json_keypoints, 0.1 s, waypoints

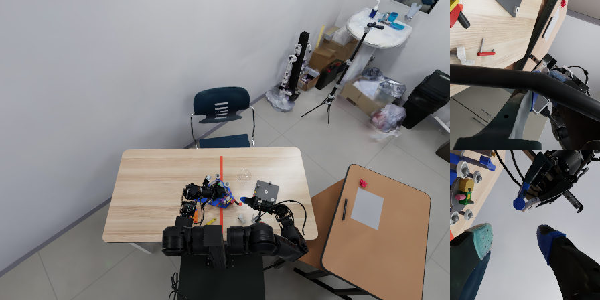R 244 -112 206, 33 94 -11, -22 19 96, 41. L 285 -36 205, 15 -89 -43, 30 -37 88, 6. Camera -172 -30 1359, 53 0 -85, -1 -100 -1
{"right": {"points": [204.2, -224.0, 219.7, 251.0, -117.5, 177.2, 237.9, -105.9, 235.5]}, "left": {"points": [267.6, 71.3, 256.2, 289.3, -40.5, 216.3, 281.4, -30.6, 193.0]}}

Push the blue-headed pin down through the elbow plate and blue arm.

{"right": {"points": [204.1, -222.5, 218.7, 251.4, -116.0, 176.8, 237.8, -104.5, 235.6]}, "left": {"points": [267.4, 71.5, 256.0, 288.2, -39.2, 213.4, 282.5, -31.7, 195.8]}}
